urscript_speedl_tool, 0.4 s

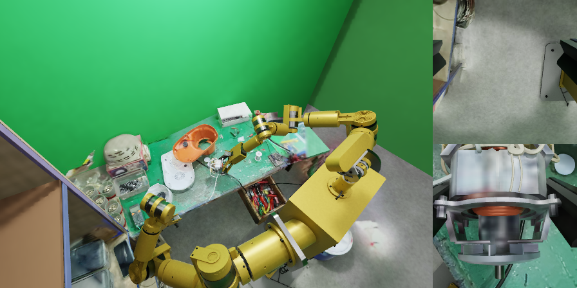R 12 1060 659, -56 83 7, 12 0 99, 69. L -236 1077 289, 0 100 -1, 76 0 65, 91. Camera 1190, 0 79 61, 100 0 0

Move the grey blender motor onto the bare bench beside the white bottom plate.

speedl(in_tool([0.057, -0.162, 0.149, 0.12, 0.01, -0.17]), a=5) # right
rq_move(177) # right
speedl(in_tool([-0.001, 0.000, 0.001, 0.00, 0.00, 0.00]), a=5) # left
rq_move(0) # left
